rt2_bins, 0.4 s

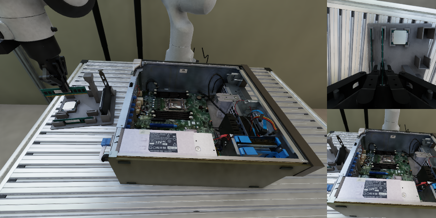R 542 -157 152, 0 3 -100, -77 -64 -2, 4. Camera 709 295 453, -62 -32 -72, -50 86 5

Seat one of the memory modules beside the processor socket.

0 116 149 187 128 129 125 255
